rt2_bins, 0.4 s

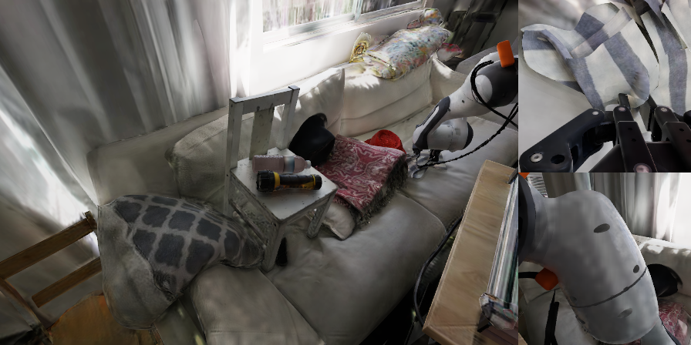R 299 -624 90, 0 -32 -95, 26 -91 31, 13. Camera 253 614 892, 52 -54 -67, -74 -67 -4

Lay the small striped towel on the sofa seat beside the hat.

0 128 128 128 128 128 128 254
